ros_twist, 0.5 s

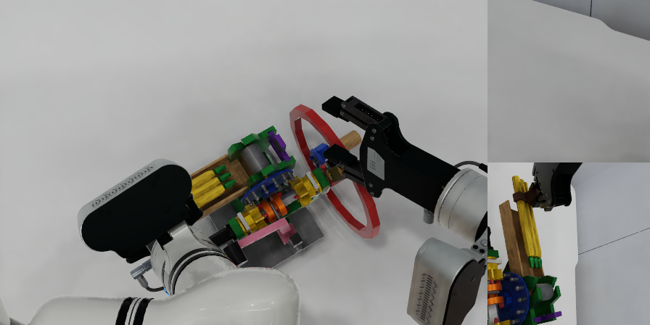R 379 -55 237, 65 62 -45, 54 4 84, 54. L 334 150 163, 49 30 -82, 49 -87 -3, 16. Camera 165 64 935, 27 -3 -96, -11 -99 0

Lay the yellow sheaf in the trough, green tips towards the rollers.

right_twist: {linear: {x: 0.150, y: -0.034, z: -0.036}, angular: {x: -0.30, y: 1.16, z: -0.34}}
right_gripper: {position: 0.032}
left_twist: {linear: {x: 0.000, y: 0.000, z: 0.000}, angular: {x: 0.00, y: 0.00, z: 0.00}}
left_gripper: {position: 0.000}
